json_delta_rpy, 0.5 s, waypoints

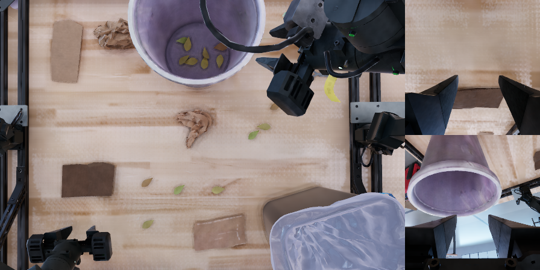R 124 -130 382, 22 59 -77, -89 45 10, 44. L -228 266 56, 28 0 -96, -2 100 0, 53. Camera -12 -25 856, 2 -1 -100, -1 -100 1

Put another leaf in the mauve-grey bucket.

{"right": {"position": {"x": -99.2, "y": -20.2, "z": -96.4}, "rotation": {"roll": -21.0, "pitch": -3.9, "yaw": 40.4}}, "left": {"position": {"x": 0.2, "y": 0.1, "z": -0.1}, "grip": 0.65}}
